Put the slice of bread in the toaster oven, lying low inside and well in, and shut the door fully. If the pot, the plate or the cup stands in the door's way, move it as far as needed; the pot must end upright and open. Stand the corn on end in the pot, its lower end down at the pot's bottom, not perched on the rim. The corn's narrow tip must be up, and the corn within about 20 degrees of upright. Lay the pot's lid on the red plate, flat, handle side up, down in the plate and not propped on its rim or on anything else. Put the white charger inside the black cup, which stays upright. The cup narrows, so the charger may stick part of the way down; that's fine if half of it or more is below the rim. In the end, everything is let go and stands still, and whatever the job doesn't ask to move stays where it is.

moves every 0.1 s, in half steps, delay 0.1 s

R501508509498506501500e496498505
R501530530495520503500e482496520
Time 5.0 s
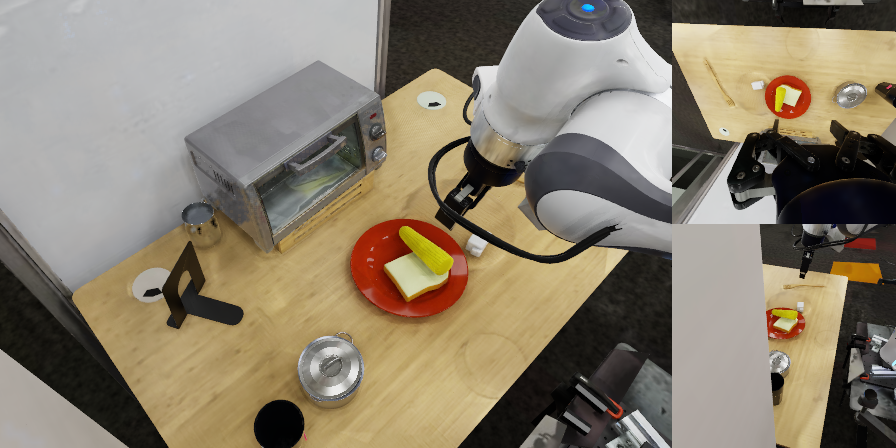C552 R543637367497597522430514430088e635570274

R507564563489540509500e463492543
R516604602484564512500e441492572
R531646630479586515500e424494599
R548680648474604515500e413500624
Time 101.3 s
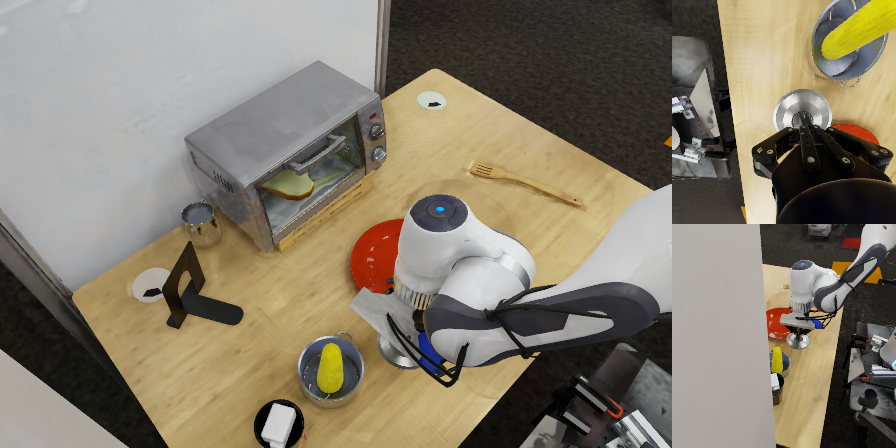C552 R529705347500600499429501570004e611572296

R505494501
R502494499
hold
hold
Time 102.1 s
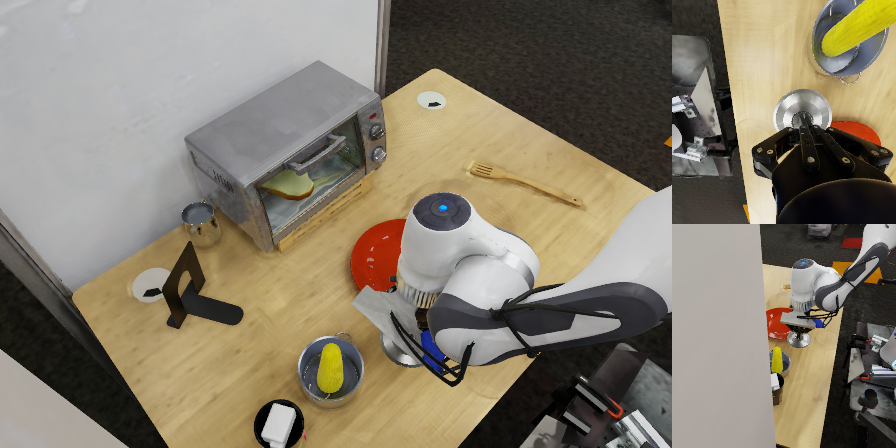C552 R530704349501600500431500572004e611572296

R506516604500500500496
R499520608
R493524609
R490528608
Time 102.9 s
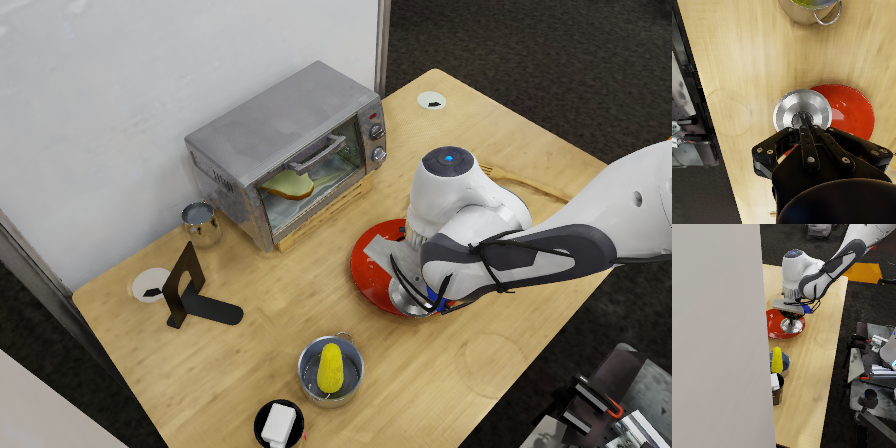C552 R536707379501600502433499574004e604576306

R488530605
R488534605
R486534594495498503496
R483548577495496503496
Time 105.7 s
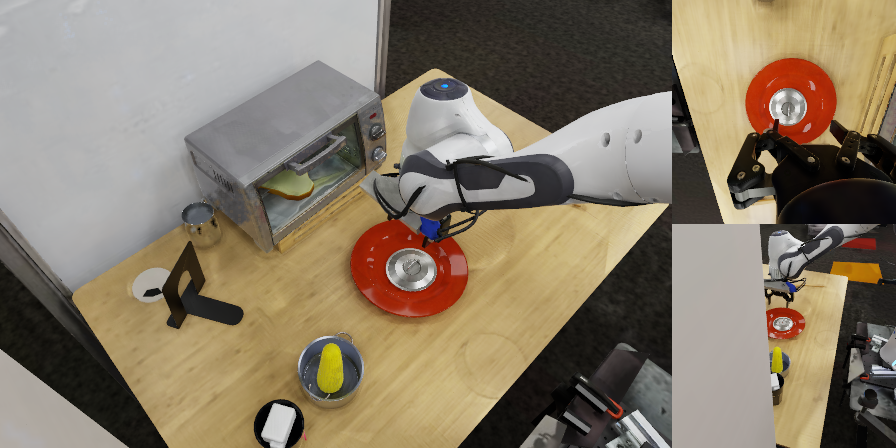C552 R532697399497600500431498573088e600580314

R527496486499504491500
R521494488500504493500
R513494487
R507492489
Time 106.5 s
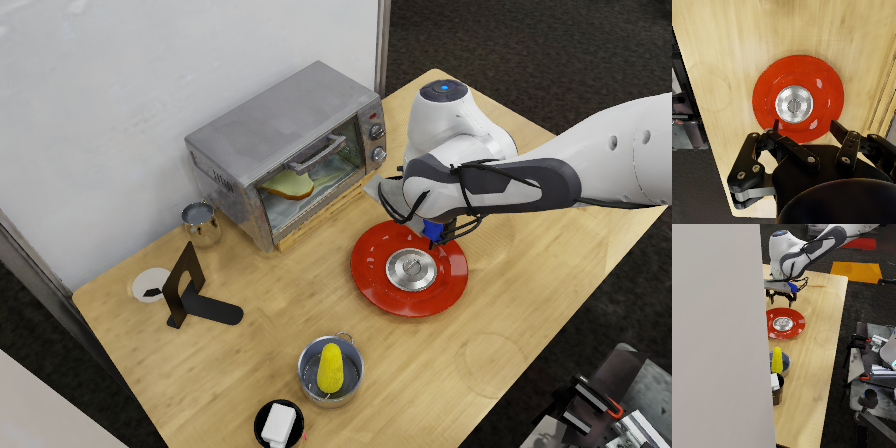C552 R536696397500600500433501574088e601579312

hold
hold
hold
hold
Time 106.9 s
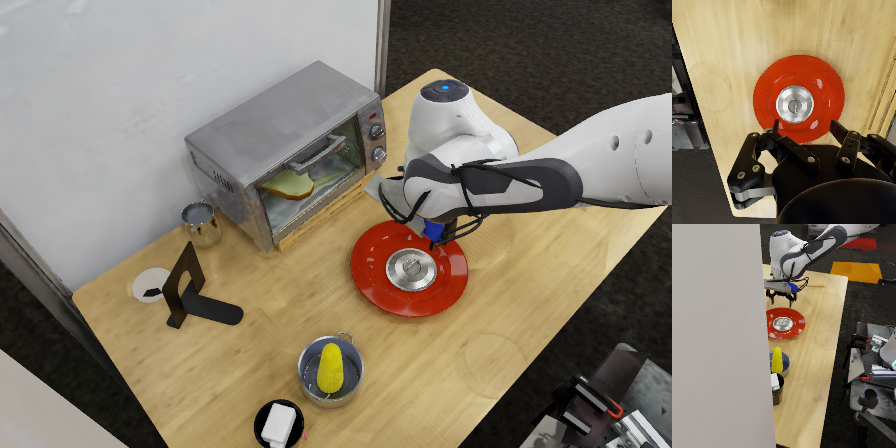C552 R536696397501600499433501574088e601579312

hold
hold
hold
hold
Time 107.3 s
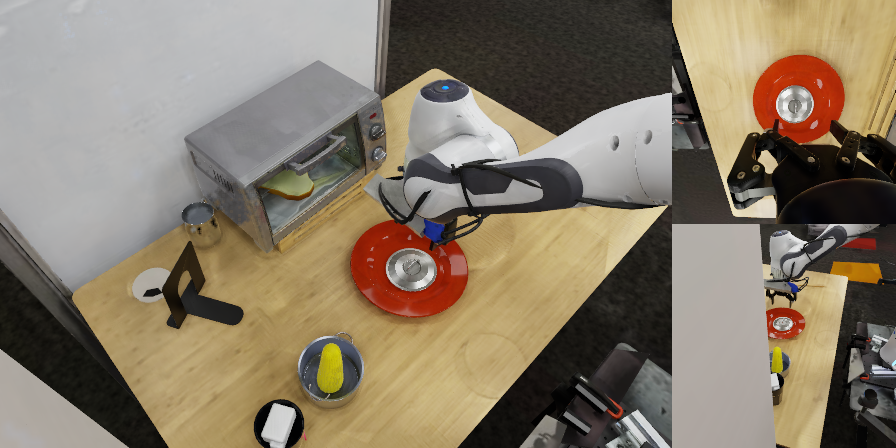C552 R536696397501600499433501574088e601579312

hold
hold
hold
hold
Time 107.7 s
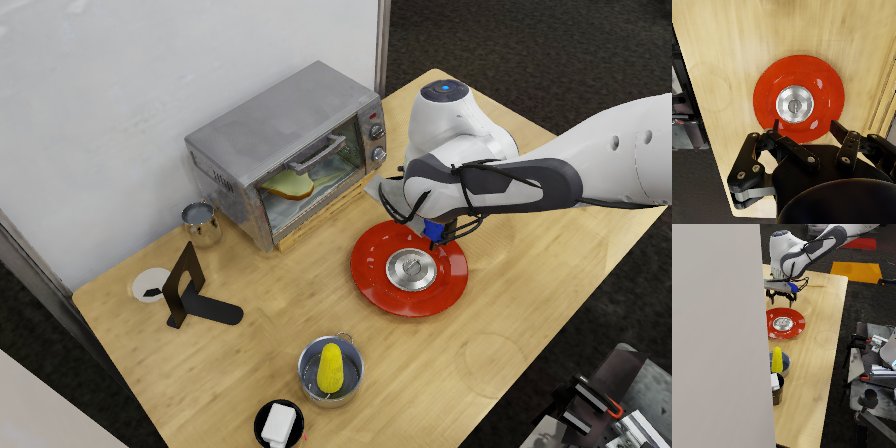C552 R536696397501600499433501574088e601579312

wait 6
R498500504
done
